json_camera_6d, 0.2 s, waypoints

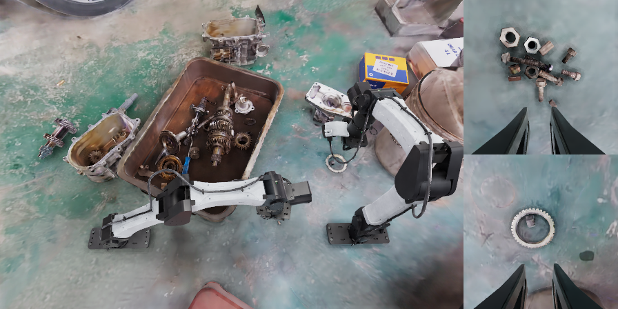R 398 -34 922, 1 47 88, 7 -88 47, 26. L 145 199 889, 15 45 88, 97 11 -22, 22. Camera 928, 0 -47 -88
{"right": {"position": [0.398, -0.034, 0.922], "rotation": [-0.998, -0.057, 0.038, 0.068, -0.879, 0.472], "gripper": 0.026}, "left": {"position": [0.145, 0.199, 0.889], "rotation": [0.196, -0.889, 0.414, 0.968, 0.109, -0.225], "gripper": 0.022}}

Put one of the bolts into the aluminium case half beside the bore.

{"right": {"position": [0.398, -0.034, 0.922], "rotation": [-0.998, -0.054, 0.039, 0.066, -0.878, 0.474], "gripper": 0.025}, "left": {"position": [0.152, 0.212, 0.914], "rotation": [0.197, -0.887, 0.418, 0.968, 0.109, -0.224], "gripper": 0.018}}
